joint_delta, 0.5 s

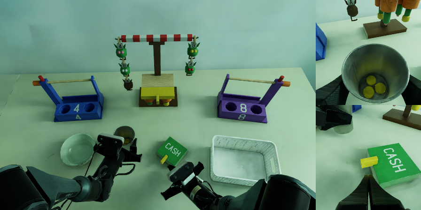R joints 59 108 -18 23 -52 -2, 237 -47 43, 68 51 -53, 60 -80 0, 0. L joints -43 105 -24 -35 -50 10, 333 118 77, 86 -21 -46, -24 -97 -1, 71. Camera 16 -12 766, 56 1 -83, 0 -100 -2

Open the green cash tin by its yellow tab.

R498513508483483513500 L499482494484512516481
